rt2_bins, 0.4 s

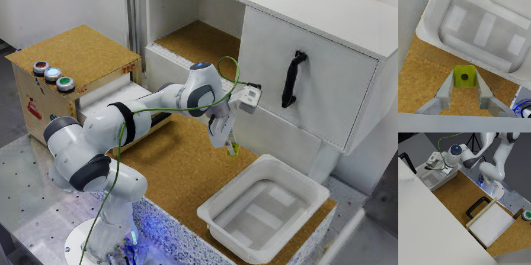R 348 -239 215, 16 -37 -91, -92 -40 1, 34. Camera -630 -853 1284, 59 47 -66, 65 -76 5

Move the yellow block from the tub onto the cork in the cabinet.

0 139 171 142 127 128 162 255
